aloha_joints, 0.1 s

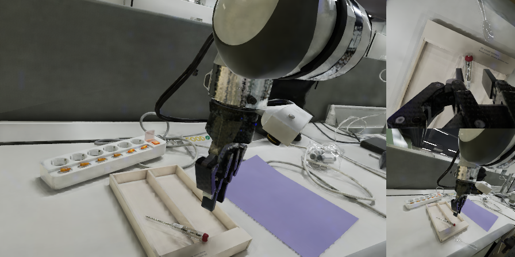R joints 13 2 3 -159 5 160 -20, 360 97 114, -4 1 -100, -49 87 3, 31. Camera 70 338 371, 80 -48 -35, -45 -88 18
[0.218, 0.042, 0.047, -2.778, 0.087, 2.797, -0.351, 0.35]

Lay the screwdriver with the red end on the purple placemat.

[0.236, 0.115, 0.043, -2.785, 0.037, 2.896, -0.307, 0.36]
